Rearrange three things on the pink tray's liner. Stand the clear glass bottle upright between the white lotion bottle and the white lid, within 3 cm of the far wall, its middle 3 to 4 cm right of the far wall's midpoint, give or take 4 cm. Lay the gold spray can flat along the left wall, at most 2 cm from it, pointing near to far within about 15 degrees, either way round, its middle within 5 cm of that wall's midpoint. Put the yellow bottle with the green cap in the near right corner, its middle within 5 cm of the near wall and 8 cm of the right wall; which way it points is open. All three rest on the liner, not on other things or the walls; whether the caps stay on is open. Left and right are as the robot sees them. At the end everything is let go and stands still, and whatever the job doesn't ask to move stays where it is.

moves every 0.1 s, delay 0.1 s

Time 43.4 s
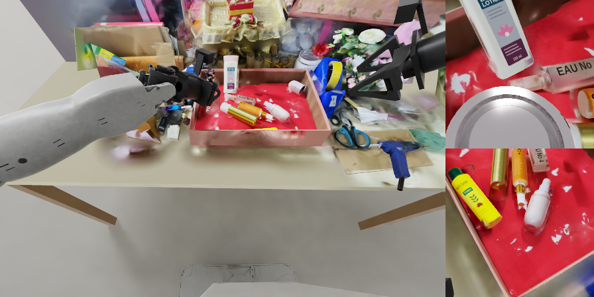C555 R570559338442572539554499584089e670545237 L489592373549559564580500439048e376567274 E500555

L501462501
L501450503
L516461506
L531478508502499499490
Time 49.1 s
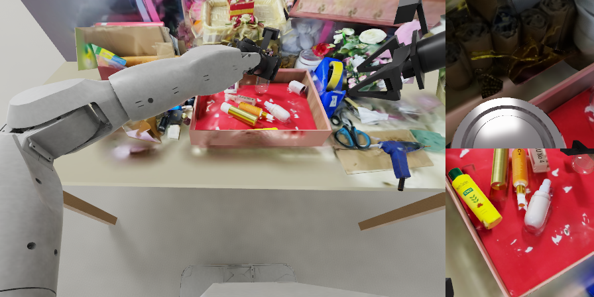C555 R570559338442572539554499584089e670545237 L537591403547557567582499443068e419564307 E500555

L482484475
L478477470
L482480466
L488488465
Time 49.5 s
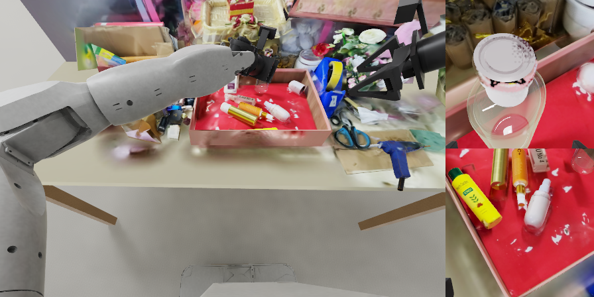C555 R570559338442572539554499584089e670545237 L530584392547558567582500443068e411563304 E500555

L493496462
L498501474
L498506480496506502500
L496507480492510503500
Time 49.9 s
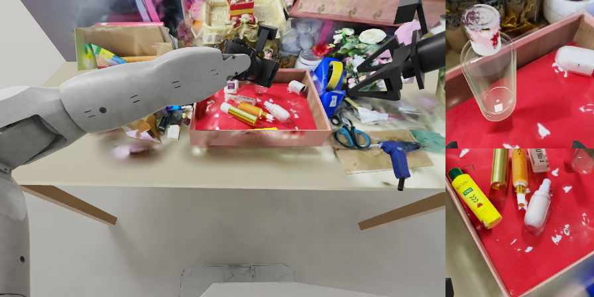C555 R570559338442572539554499584089e670545237 L530582380549559565580499440068e404561300 E500555

L494508477490514504495
L492506482490514504495
L493507482490514505494
L494509483490514505500e493472499
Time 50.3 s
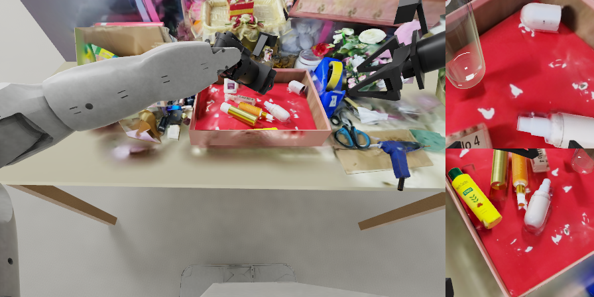C555 R570559338442572539554499584089e670545237 L529585370557570543566492425063e401557299 E500555

L494510484490514505495e495468500
L493506483490516505500e497467501
L492500487491515505495
L493501488491514504500
